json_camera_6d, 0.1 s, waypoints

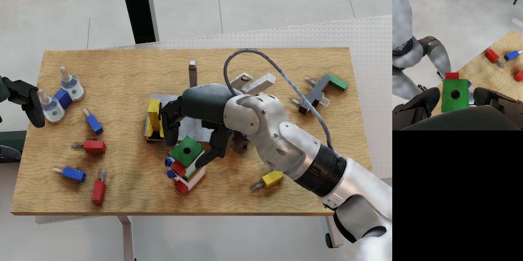R -17 32 666, -44 81 40, -76 -57 31, 44, tips -28 51 125, -27 103 123, -53 37 50. L -240 9 628, 60 64 49, 38 -76 53, 48, tips 22 52 121, 23 107 118, 49 35 46. Camera 803, -3 -46 -89
{"right": {"position": [-0.017, 0.032, 0.666], "rotation": [-0.478, 0.165, -0.863, -0.762, -0.566, 0.314], "gripper": 0.044, "thumb": [-0.028, 0.051, 0.125], "index": [-0.027, 0.103, 0.123], "middle": [-0.053, 0.037, 0.050]}, "left": {"position": [-0.240, 0.009, 0.628], "rotation": [-0.708, 0.132, 0.694, 0.376, -0.761, 0.529], "gripper": 0.048, "thumb": [0.022, 0.052, 0.121], "index": [0.023, 0.107, 0.118], "middle": [0.049, 0.035, 0.046]}}

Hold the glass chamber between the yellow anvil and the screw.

{"right": {"position": [-0.016, 0.034, 0.668], "rotation": [-0.478, 0.160, -0.864, -0.764, -0.561, 0.319], "gripper": 0.041, "thumb": [-0.028, 0.051, 0.125], "index": [-0.027, 0.103, 0.123], "middle": [-0.053, 0.037, 0.050]}, "left": {"position": [-0.240, 0.010, 0.629], "rotation": [-0.704, 0.130, 0.698, 0.380, -0.761, 0.526], "gripper": 0.054, "thumb": [0.021, 0.053, 0.121], "index": [0.023, 0.106, 0.118], "middle": [0.049, 0.035, 0.046]}}
